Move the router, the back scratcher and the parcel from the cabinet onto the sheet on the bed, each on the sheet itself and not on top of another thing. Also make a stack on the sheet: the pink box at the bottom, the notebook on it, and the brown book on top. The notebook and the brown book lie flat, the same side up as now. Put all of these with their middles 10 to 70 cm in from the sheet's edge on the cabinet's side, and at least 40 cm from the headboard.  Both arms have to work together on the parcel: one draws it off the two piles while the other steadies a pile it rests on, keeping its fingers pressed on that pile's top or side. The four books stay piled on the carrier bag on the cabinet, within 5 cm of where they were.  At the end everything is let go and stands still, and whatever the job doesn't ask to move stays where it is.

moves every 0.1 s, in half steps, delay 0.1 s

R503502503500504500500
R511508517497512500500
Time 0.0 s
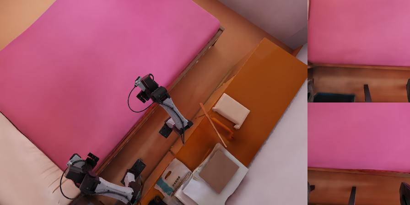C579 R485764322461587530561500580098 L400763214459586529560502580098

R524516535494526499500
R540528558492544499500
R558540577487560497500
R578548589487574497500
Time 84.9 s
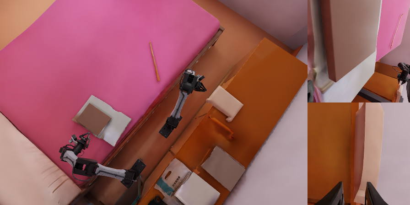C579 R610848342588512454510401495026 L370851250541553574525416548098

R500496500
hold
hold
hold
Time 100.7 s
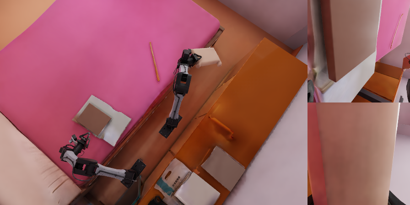C579 R597836410582542539534409525048 L370851250541553574525416548098

R400508637532436507490
R395508633534434506490
R394506629534434506490
R388504626535432505490
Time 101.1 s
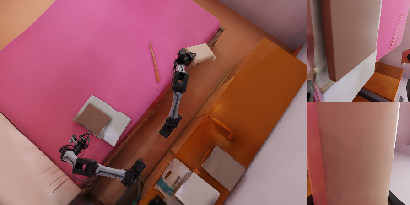C579 R587845420574542553529409531048 L370851250541553574525416548098

R383502622535432505490
R382496618538432505490
R377492615539432504490
R397476601538440505490
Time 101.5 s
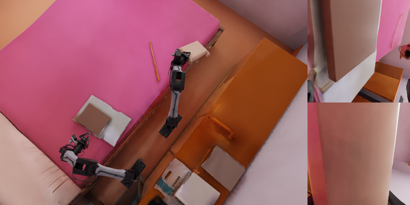C579 R578852426567541562524409535048 L370851250541553574525416548098

R394474598539440504490
R390474596541438505490
R379478595544434503490
R365486591543430501490
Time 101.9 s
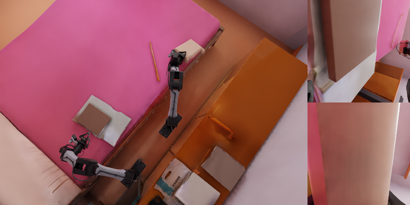C579 R570858430559540570519409536048 L370851250541553574525416548098

R379476579539436504490
R371480576537434504490
R361488570535430505490
R354498568535428502490
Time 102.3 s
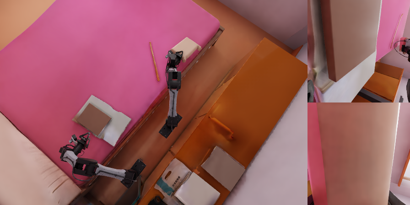C579 R564861434554533577512406532048 L370851250541553574525416548098

R366492561532432505490
R367494555529432504490
R374488552525434505490
R376498551524434507490
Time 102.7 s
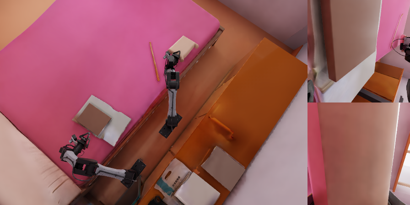C579 R559864436550528582507404528048 L370851250541553574525416548098

R378504546522436508490
R379510545522436508490
R384512541519438508490
R387514539518440509490
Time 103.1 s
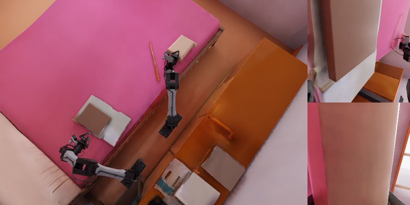C579 R557866437549525584506404526048 L370851250541553574525416548098

R390516536515440509490
R390520536514440507490
R391522535512440508490
R393522534512440508490
